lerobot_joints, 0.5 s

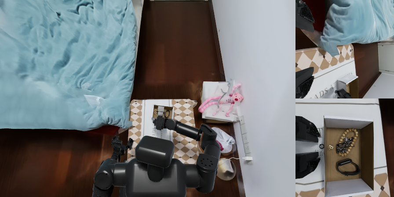R joints -48 -27 81 -92 -116 13 -72, 411 -47 45, 30 -3 -95, -10 -99 0, 24. L joints 58 13 4 -143 9 25 -1, 265 225 147, 81 -12 -58, -15 -99 0, 82. Camera 5 27 1445, 41 2 -91, 2 -100 -1
{"right_j1.pos": -47.9, "right_j2.pos": -27.5, "right_j3.pos": 81.3, "right_j4.pos": -91.8, "right_j5.pos": -115.7, "right_j6.pos": 12.7, "right_j7.pos": -71.7, "right_grip.pos": 29, "left_j1.pos": 57.8, "left_j2.pos": 12.8, "left_j3.pos": 3.9, "left_j4.pos": -142.8, "left_j5.pos": 8.5, "left_j6.pos": 24.5, "left_j7.pos": -1.4, "left_grip.pos": 100}

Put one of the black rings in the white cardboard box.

{"right_j1.pos": -47.8, "right_j2.pos": -26.3, "right_j3.pos": 81.8, "right_j4.pos": -89.1, "right_j5.pos": -115.0, "right_j6.pos": 13.0, "right_j7.pos": -69.9, "right_grip.pos": 30, "left_j1.pos": 57.8, "left_j2.pos": 12.8, "left_j3.pos": 3.9, "left_j4.pos": -142.8, "left_j5.pos": 8.5, "left_j6.pos": 24.5, "left_j7.pos": -1.4, "left_grip.pos": 100}
